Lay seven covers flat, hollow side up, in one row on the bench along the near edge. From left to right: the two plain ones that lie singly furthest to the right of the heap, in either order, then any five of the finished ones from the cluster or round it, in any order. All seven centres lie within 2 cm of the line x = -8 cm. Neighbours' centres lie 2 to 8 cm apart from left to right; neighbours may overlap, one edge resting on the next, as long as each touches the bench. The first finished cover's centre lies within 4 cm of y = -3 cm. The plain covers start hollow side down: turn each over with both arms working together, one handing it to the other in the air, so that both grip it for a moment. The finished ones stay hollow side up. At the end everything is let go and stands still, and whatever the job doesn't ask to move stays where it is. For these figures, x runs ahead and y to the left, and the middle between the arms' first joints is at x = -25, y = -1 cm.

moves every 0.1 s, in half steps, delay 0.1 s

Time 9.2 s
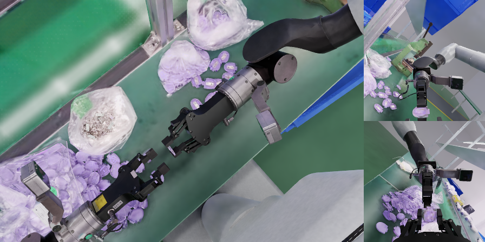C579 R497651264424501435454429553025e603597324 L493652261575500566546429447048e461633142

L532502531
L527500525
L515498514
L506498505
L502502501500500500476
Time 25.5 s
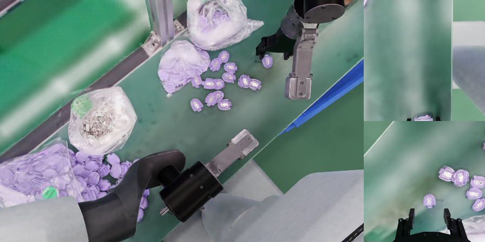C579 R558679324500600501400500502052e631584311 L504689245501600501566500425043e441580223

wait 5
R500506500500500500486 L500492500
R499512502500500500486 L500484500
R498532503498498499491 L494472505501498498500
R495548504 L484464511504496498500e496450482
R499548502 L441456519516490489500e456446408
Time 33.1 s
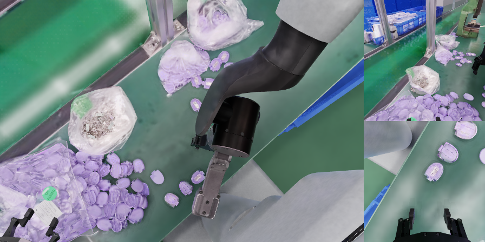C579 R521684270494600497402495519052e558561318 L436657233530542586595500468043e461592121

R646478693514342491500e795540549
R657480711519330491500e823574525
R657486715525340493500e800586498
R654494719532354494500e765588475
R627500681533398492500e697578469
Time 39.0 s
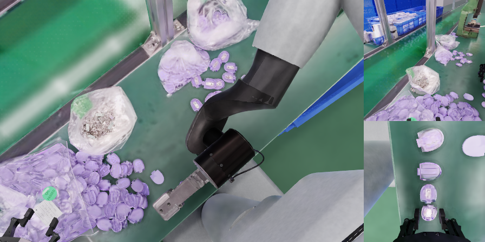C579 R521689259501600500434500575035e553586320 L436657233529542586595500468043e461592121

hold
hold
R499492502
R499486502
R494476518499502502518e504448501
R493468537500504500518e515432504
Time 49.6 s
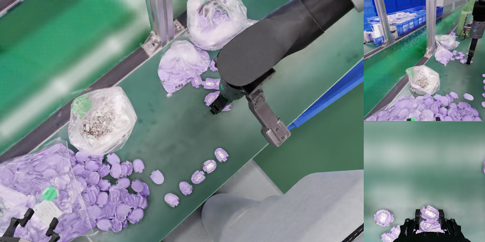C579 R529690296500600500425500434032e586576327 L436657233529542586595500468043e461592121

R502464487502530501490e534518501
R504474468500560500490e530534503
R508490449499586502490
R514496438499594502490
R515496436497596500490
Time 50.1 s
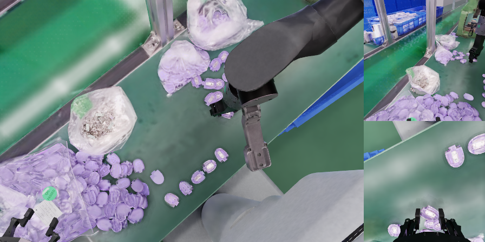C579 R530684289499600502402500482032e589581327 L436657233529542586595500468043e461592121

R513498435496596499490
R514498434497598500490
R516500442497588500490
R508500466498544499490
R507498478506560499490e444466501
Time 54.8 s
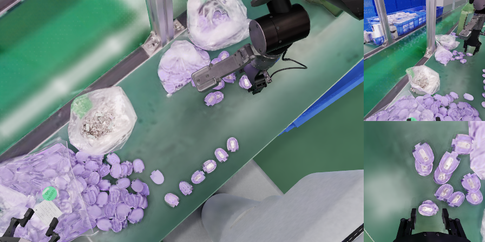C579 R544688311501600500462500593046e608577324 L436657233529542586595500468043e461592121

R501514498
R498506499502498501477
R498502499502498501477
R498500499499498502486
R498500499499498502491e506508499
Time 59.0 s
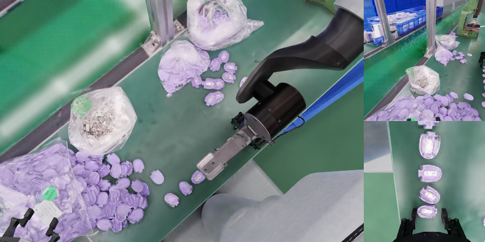C579 R541689277501600500434501575043e588579327 L436657233529542586595500468043e461592121

R483464530495500506509
R474446548490502513509e567430487
R478426571485504524506
R487416575479502532500
R499426562481506529500e678518435
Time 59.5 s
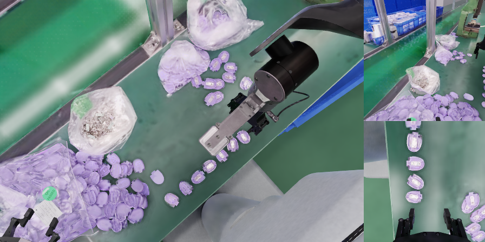C579 R538675288488598486433502574052e605571322 L436657233529542586595500468043e461592121

R502440544488506523500e645562435
R497468520492504514500
R492486511497504508500
R496496505
R498498503
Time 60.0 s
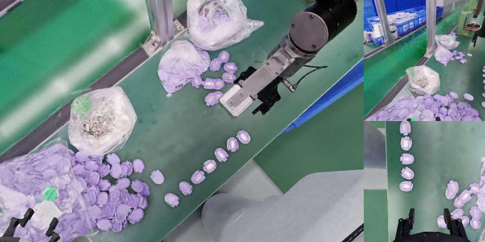C579 R539668293478595480435501576052e627575313 L436657233529542586595500468043e461592121

hold
hold
hold
hold
hold
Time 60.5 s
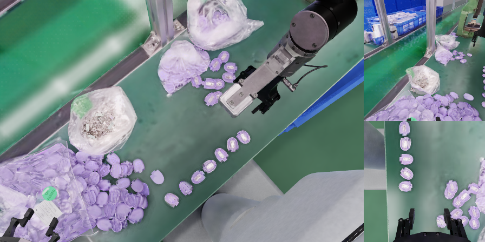C579 R538668293477595480435500576052e628575313 L436657233529542586595500468043e461592121

hold
hold
hold
hold
hold
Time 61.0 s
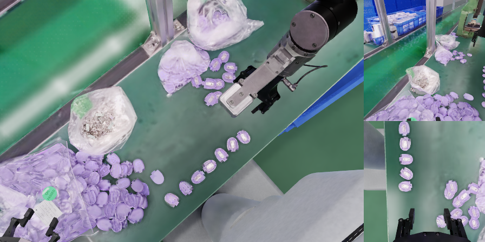C579 R538667293477595480435500576052e628575313 L436657233529542586595500468043e461592121

hold
hold
hold
hold
hold
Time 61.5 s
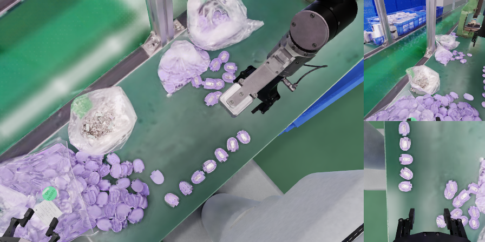C579 R538667293477595480435500576052e628575313 L436657233529542586595500468043e461592121

done
